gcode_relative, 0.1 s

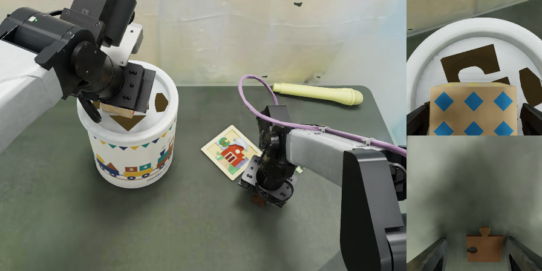R 258 -214 14, 1 0 -100, -53 -85 -1, 49. L 362 75 248, 48 -13 -87, -26 -97 0, 77. Camera -3 -3 713, 50 -11 -86, -5 -99 10

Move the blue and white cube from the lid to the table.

T1 G91 G1 X0.0 Y0.0 Z0.0 A0.0 B0.0 C0.0 S48.4
T2 G91 G1 X-0.2 Y-0.6 Z0.3 A-0.1 B-0.1 C0.0 S67.5
